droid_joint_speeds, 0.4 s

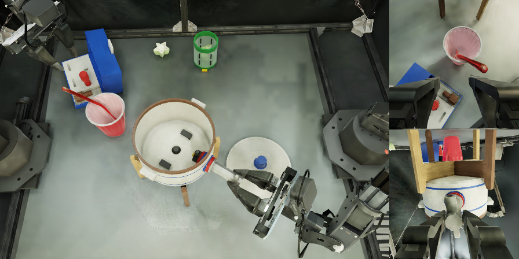R joints 54 19 39 -93 90 153, -128 -102 160, 56 83 3, -83 56 6, 22. L joints 64 -21 31 -33 88 103, 156 272 208, -34 -46 -82, -84 55 4, 39. Camera -317 -14 778, 44 -1 -90, -3 -100 0

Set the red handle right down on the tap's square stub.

[0.00, 0.00, 0.00, 0.00, 0.00, 0.00, 1.00, 0.23, 0.21, 0.18, -0.13, -0.29, 0.32, 0.27]
